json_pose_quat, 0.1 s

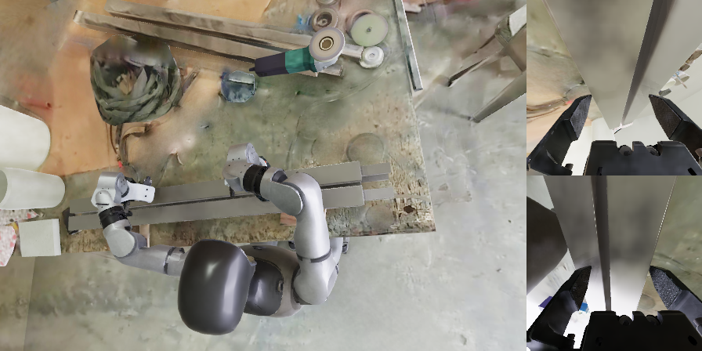R 211 15 141, -27 -6 -96, 95 12 -28, 81. L 152 470 139, -28 39 -88, -96 -9 26, 82. Camera 154 -205 857, 11 31 -94, 4 -95 -31
{"right": {"position": [0.211, 0.015, 0.141], "rotation": [0.082, -0.654, -0.743, 0.116], "gripper": 0.081}, "left": {"position": [0.152, 0.470, 0.139], "rotation": [0.043, -0.699, 0.672, 0.242], "gripper": 0.082}}

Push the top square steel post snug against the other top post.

{"right": {"position": [0.198, 0.015, 0.145], "rotation": [0.090, -0.657, -0.739, 0.121]}, "left": {"position": [0.140, 0.468, 0.140], "rotation": [0.035, -0.697, 0.671, 0.250], "gripper": 0.081}}
